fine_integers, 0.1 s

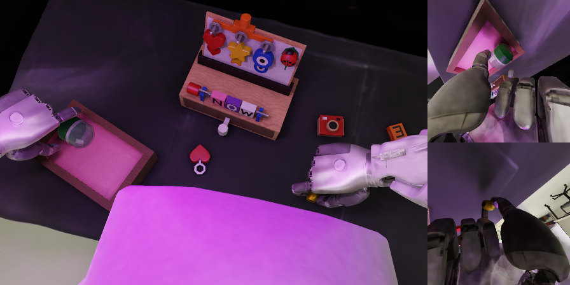R 316 -147 53, -17 8 -98, -28 -96 -3, 19, tips -46 -82 197, -43 -108 196, -26 -77 97, -6 -78 92, 12 -86 82. L 336 364 106, 28 5 -96, 91 -33 25, 64, tips -55 60 197, -54 138 198, -27 81 94, -5 83 90, 13 89 80. Camera 174 24 794, 27 6 -96, 21 -98 0
31559,-14717,5260,-30467,4327,2797,1880,-4565,-8156,19659,-4338,-10825,19552,-2621,-7703,9657,-627,-7845,9170,1219,-8562,8245,33574,36430,10553,24323,17334,3925,6375,-5485,6048,19734,-5358,13809,19777,-2704,8087,9450,-529,8285,9020,1262,8898,7961

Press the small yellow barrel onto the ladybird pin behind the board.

34200,-13370,5668,-29574,6853,3010,0,-4564,-8156,19660,-4338,-10824,19551,-2621,-7703,9657,-627,-7845,9170,1219,-8562,8245,33559,36415,10561,24315,17340,3927,6515,-5477,6073,19734,-5343,13776,19777,-2709,8094,9440,-529,8286,9020,1262,8898,7961
